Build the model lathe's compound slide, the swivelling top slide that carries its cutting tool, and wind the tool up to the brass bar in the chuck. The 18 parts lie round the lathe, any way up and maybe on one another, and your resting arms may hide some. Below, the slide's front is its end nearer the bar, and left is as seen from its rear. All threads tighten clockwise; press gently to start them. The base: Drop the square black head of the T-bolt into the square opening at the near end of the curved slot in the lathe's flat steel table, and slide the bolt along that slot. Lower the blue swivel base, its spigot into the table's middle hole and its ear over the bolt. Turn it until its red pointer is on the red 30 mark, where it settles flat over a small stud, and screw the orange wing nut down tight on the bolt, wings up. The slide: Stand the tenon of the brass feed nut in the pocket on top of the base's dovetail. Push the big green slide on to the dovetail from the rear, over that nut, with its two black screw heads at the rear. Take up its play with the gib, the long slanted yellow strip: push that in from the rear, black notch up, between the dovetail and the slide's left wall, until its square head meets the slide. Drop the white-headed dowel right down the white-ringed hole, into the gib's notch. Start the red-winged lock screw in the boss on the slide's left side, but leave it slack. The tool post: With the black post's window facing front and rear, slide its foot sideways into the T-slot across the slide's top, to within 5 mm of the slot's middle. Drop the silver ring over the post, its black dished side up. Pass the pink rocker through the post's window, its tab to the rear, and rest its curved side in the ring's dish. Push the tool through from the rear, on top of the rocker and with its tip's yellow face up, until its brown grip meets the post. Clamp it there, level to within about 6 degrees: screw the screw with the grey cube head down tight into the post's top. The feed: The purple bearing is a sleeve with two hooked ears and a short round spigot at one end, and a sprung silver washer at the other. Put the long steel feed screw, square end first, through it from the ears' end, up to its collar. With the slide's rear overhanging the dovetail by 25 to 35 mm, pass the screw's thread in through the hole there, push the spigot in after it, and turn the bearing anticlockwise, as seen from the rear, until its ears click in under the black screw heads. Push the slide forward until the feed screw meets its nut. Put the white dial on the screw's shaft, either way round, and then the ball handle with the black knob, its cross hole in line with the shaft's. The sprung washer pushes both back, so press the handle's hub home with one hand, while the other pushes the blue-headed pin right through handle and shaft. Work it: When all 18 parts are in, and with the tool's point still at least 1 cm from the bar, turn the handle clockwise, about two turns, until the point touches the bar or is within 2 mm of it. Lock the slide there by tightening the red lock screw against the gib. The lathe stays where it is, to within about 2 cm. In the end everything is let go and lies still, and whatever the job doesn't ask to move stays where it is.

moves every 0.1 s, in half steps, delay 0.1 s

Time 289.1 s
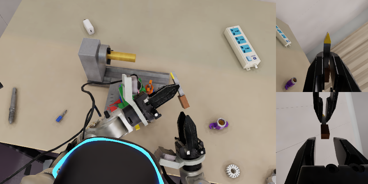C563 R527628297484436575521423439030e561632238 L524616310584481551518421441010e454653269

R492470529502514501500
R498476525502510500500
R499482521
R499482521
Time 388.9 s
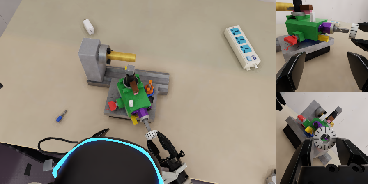C563 R509655292450480584567430524035e541650214 L487658292568501573573500432069e427644226

hold
R496500501
R495500503504498499490
R495500505
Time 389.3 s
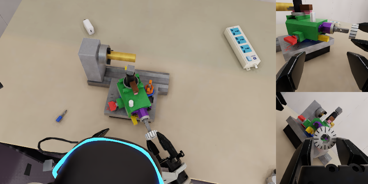C563 R509656292449480584567430524035e541650215 L487658292568501573573500432069e427644226

R495500505
R498500507
R498498507
R496500511
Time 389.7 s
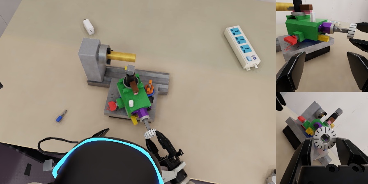C563 R508655293449479583567429523035e541650216 L487658292568501573573500432069e427644226

R495500514
R495500512
R498500507
hold
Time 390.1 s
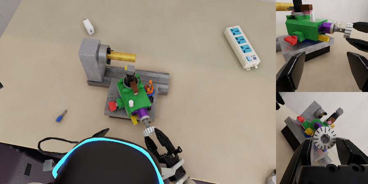C563 R508655295449479583567429523035e540651217 L487658292568501573573500432069e427644226

hold
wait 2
R496500511
R494500518
R494500518
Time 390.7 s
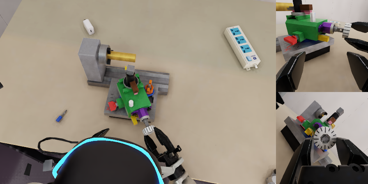C563 R507655296448479583566429523035e540651218 L487658292568501573573500432069e427644226

R495500515
R495500514
R495500514
R495500514
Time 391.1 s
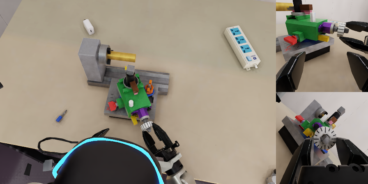C563 R506655299448479583567429523035e540652221 L487658292568501573573500432069e427644226

R495498515
R495500514
R498500507
hold
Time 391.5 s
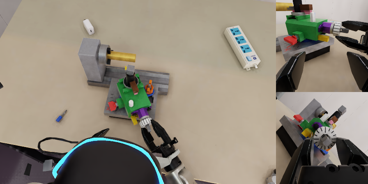C563 R505655301449479583567429523035e539652223 L487658292568501573573500432069e427644226

hold
hold
R498498500500500500514 L459508510486498511461
R500500500500500500512 L418516520474494521461
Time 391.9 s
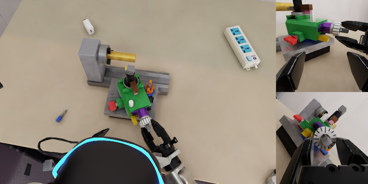C563 R505655301449479583567429523036e539652222 L486659292569502573573501431063e425642226

R510500473500500500510 L380518531461490528474
R522500445 L366514540459486528494
R535498430496502501500 L358514544458484531500
R543492432494504501500 L355512547458482531500
